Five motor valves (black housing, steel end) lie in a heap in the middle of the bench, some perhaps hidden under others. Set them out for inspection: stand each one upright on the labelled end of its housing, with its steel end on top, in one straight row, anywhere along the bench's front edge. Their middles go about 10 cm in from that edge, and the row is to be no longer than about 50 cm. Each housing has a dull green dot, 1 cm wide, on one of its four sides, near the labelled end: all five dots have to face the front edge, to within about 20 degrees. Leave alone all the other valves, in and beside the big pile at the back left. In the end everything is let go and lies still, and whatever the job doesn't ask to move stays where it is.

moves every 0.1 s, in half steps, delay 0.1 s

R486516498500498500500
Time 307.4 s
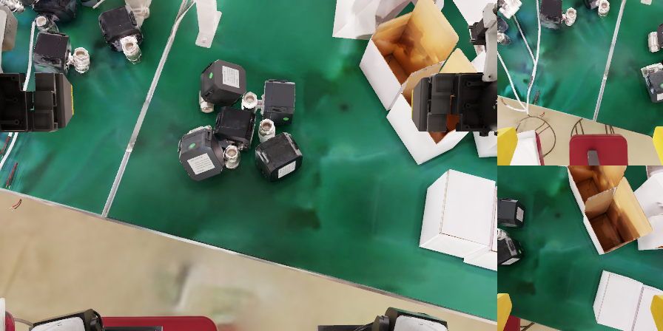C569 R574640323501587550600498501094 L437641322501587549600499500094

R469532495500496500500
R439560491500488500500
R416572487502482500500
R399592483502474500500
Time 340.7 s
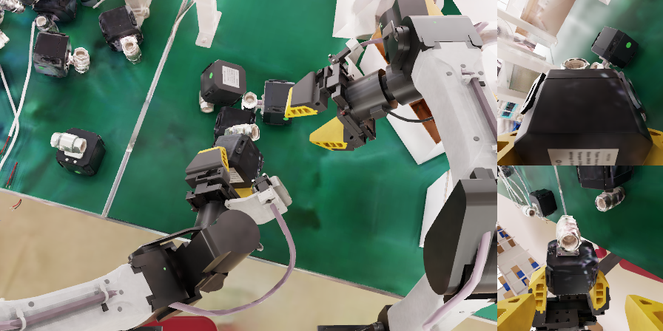C569 R526672329424565493564571470059 L503682317521532592550578461066

R493510491493502505500 L525498471518500478490
R493510489493502505500 L519496476512496483490
R495506491494502503500 L504492483507494489490
R495502494 L497486490505492491490
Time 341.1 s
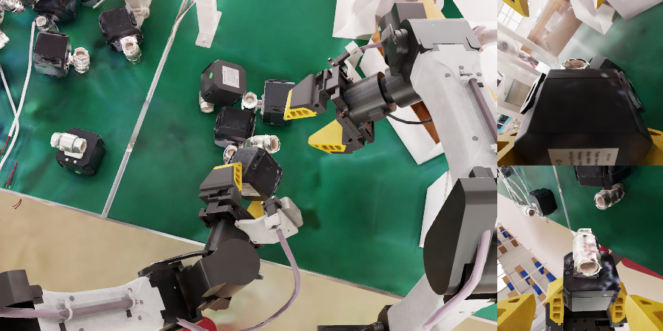C569 R525673329424564492563571467059 L509684312529523593556575464066

R496498496 L492482497505490489490
L494480497505492489490
L496482496505492489490
L496482496505492489490
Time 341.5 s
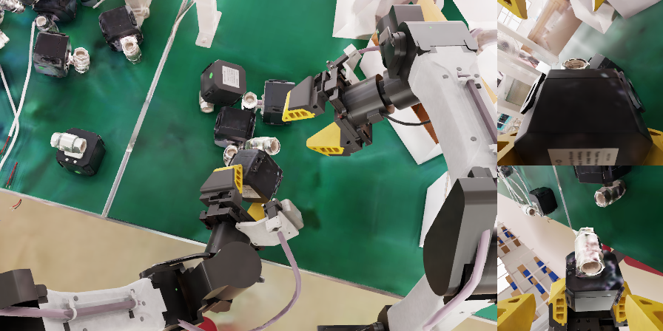C569 R525673328423563491562571466059 L509684312528522593556575465066

L496484496505494491490
L496490498504496496490
L496494498
L498496498
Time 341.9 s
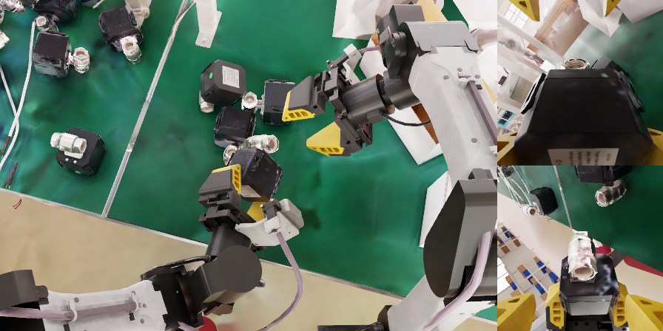C569 R525673328423563492562571466059 L508682312526520594559574468066

L500496498
L502496500
L502496500
L502496500
L502496500
hold
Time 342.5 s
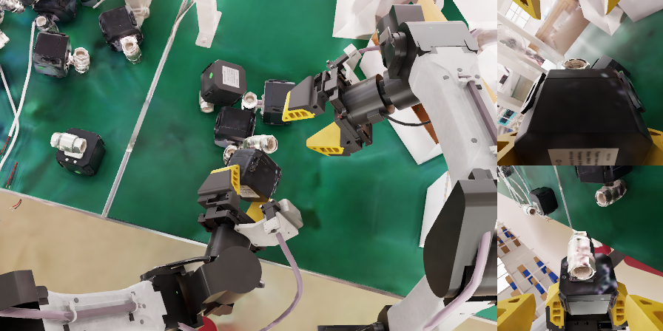C569 R525673328423563492562571466059 L508682312526519595560574468066

hold
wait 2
R488512499502498502500
R476522499502496502500
R457534495500494504500
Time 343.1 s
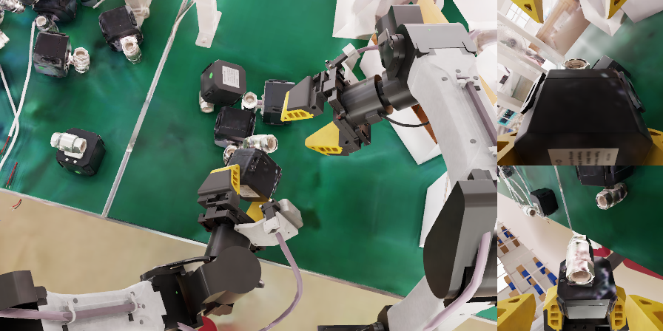C569 R524674328423563492562572468059 L508682312526519595560574469066

R445540492499494506500
R447538490494498505500
R452534487492502503500
R463526490492504503500
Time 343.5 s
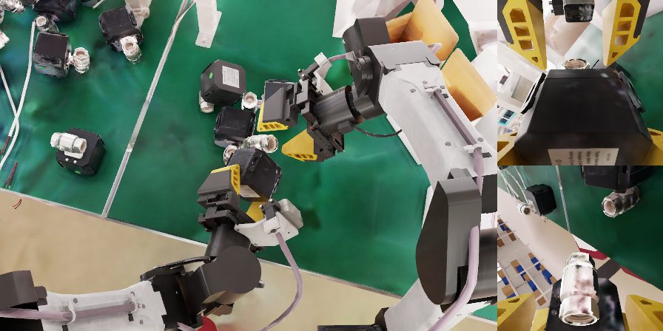C569 R515681328422563491562574474059 L508682311526519595560574468066

R471520491490504501500
R479512494492504501500
R486510498494502501500
R492506497494502501492
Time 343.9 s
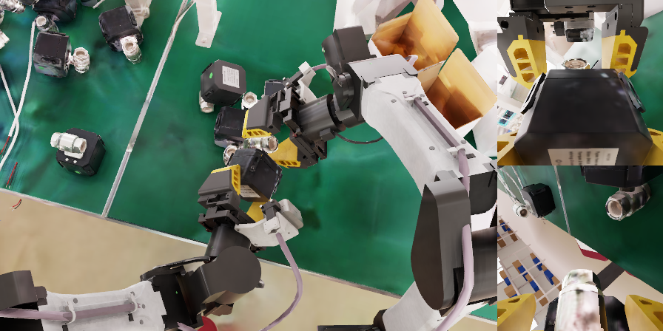C569 R510684327422562491562574472059 L508682311527519594560574468066

R496504498496502500492
R498504500496502500488
R498504500498502500492
R498502500498500500489
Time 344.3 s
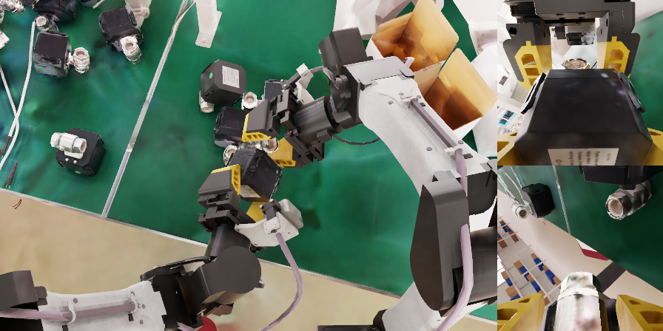C569 R509685327422562491562573471046 L508682311527519594560574468066

R498502498498500500492
R498502500498500500473
R500502500498500500476
R498500500498500502485
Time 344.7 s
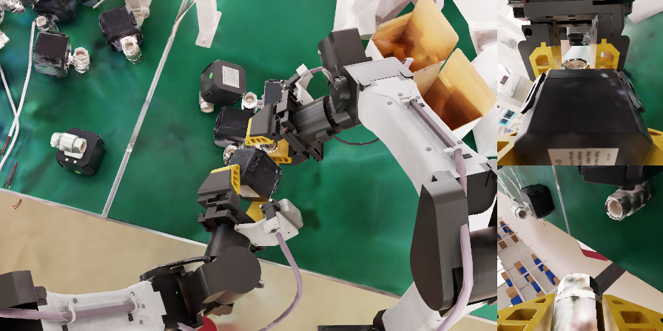C569 R509685327422562491562573471029 L508682312526519595560574469066

R498500500500500502485
R498500500500500502485 L500500500500500500526
L500500498500500500526
L500502498498500500517
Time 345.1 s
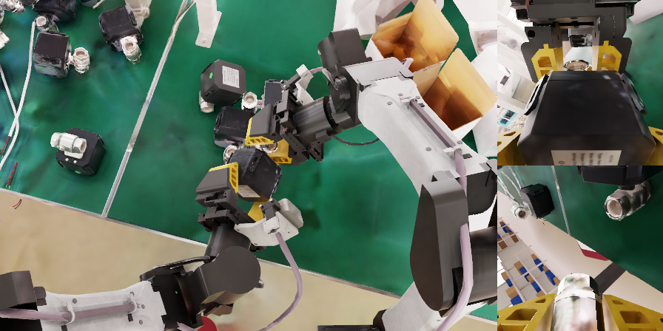C569 R509685326422562491562573470029 L508681312527518595561573469082

L500510498
L500510498
L502508498
L502508498
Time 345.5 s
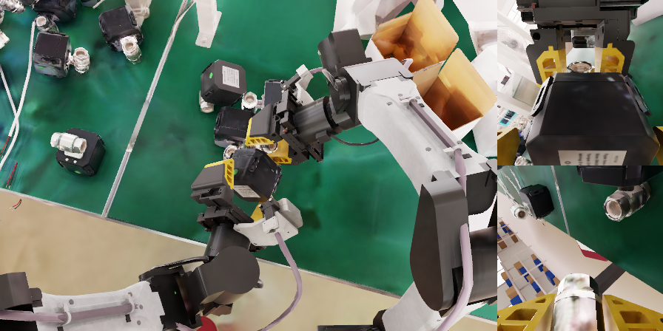C569 R509685327422562491562573471029 L508681311527518595561573469091

L500506500
L500504500
hold
hold
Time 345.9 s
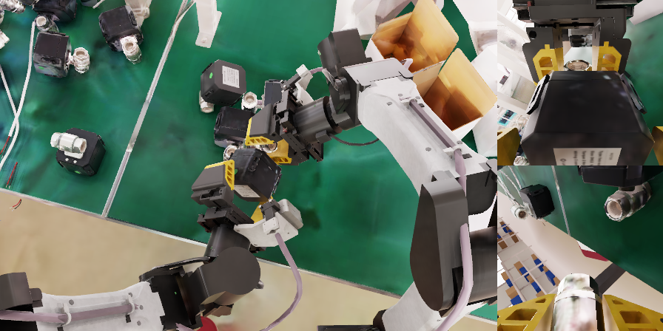C569 R509685327422562491562573471028 L508682311527519594560573468091

hold
hold
L494496481
L488490461
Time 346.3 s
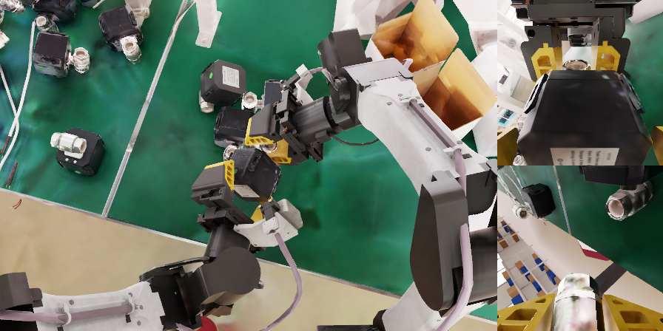C569 R509685327422562491561573471028 L508682311527520594560573468091

L481466436503498492500
L471450423502494486500
L451448437498486486500
L437442461496480482500
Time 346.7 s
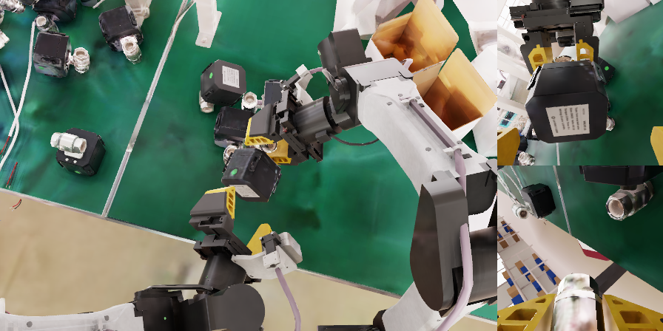C569 R509685327422562491561573471028 L507681299530524592552577463091

L421424497491472473500
L411418518485470472500
L392410540470462467500
L379410554458456467500
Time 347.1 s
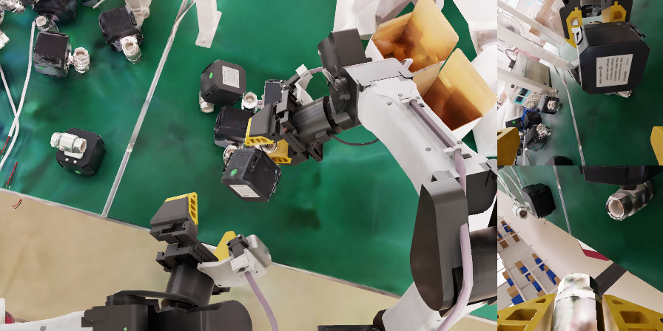C569 R509685327422562491561573471028 L492672297518532593554576464091

R483486506510496499490 L384418557445452460500
R465470512520492500490 L395432554437452457500
R433458512542480499490 L407442551436456449500
R413446516562472497490 L419452547437460443500
